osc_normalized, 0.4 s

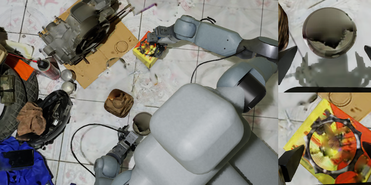R 398 -259 79, 32 36 -88, 75 -66 1, 92. L 145 64 59, 10 -66 -74, -99 -14 0, 100. Camera 78 116 1739, 12 -11 -99, -69 -72 0

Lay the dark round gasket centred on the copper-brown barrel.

[-0.002, -0.001, 0.094, 0.000, 0.009, 0.000, -0.67, 0.000, 0.000, 0.000, 0.000, 0.000, 0.000, -1.00]
